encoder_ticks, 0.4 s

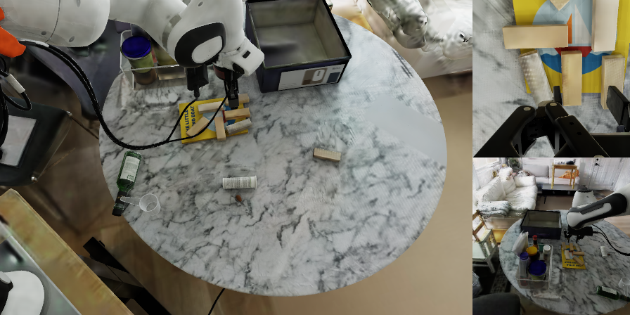R joints 17 42 -23 -91 17 134 31, 712 -39 84, 5 -5 -100, 68 73 0, 50. Camera 300 -388 774, 35 29 -89, 64 -77 1
2239,2531,1787,1015,2238,3575,2398,50

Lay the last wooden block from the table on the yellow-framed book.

2171,2600,1721,1110,2213,3584,2463,50
